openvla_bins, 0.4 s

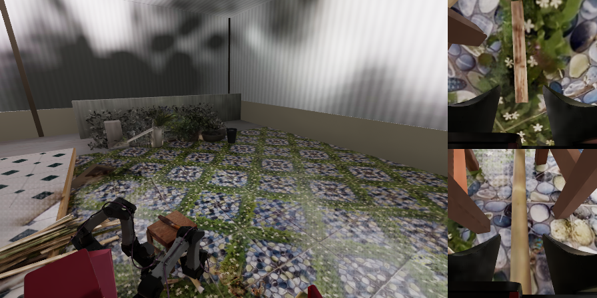R -238 728 1321, -58 4 82, 80 -17 57, 69. L -414 750 1214, 57 77 27, 5 30 -95, 69. Camera 1171, 0 -95 -33

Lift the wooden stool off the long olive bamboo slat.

128 128 128 128 128 128 204 128 128 128 129 128 129 204
